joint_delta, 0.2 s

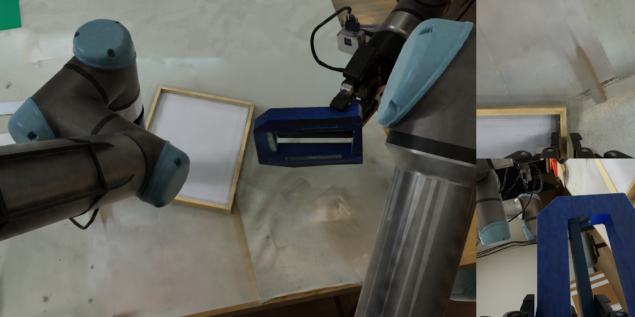R joints 73 -38 59 -27 -69 107, 512 -223 181, -79 61 -11, -7 -26 -96, 59. L joints 56 -67 113 -136 -90 -19, 520 114 25, 0 1 -100, 25 97 0, 13. Camera 5 -12 872, 53 -6 -84, -4 -100 5

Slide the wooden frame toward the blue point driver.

R533520471501541508499 L500500500500500500501
